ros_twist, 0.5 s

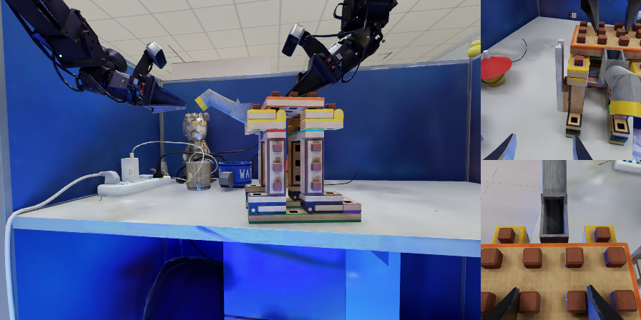R 380 -116 225, -3 81 -58, 100 3 -1, 46. L 434 111 228, 19 -95 -26, -98 -19 0, 38. Camera -54 -23 124, 100 1 -4, 1 -100 -1

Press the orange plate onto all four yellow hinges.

right_twist: {linear: {x: -0.001, y: -0.007, z: -0.017}, angular: {x: -0.02, y: 0.02, z: 0.01}}
right_gripper: {position: 0.031}
left_twist: {linear: {x: 0.000, y: 0.000, z: 0.000}, angular: {x: 0.00, y: 0.00, z: 0.00}}
left_gripper: {position: 0.039}
